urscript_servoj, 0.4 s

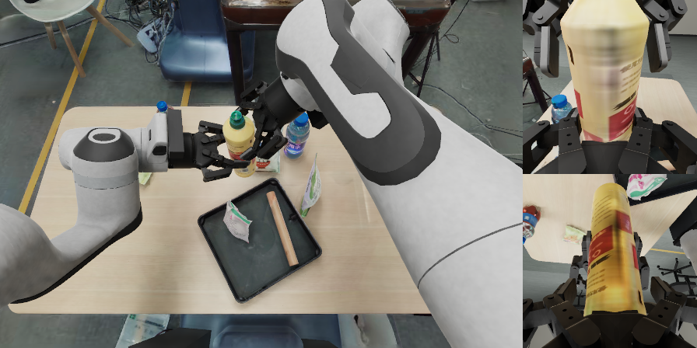R joints 9 6 4 -107 45 102 25, 515 37 382, -23 67 -71, -95 -32 1, 85. L joints -9 -3 7 -137 -87 114 87, 514 39 322, 22 -92 -32, -97 -24 0, 49. Camera 223 -32 895, 38 3 -92, 8 -100 -1
servoj([0.1617, 0.1034, 0.0679, -1.8589, 0.7918, 1.7728, 0.4393]) # right
rq_move(0) # right
servoj([-0.1536, -0.0449, 0.1304, -2.3987, -1.5157, 1.9842, 1.5153]) # left
rq_move(107) # left

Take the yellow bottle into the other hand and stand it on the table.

servoj([0.1155, 0.1093, 0.0411, -1.7519, 0.7597, 1.6492, 0.4483]) # right
rq_move(1) # right
servoj([-0.1558, -0.0444, 0.1312, -2.3971, -1.5157, 1.9842, 1.5120]) # left
rq_move(228) # left
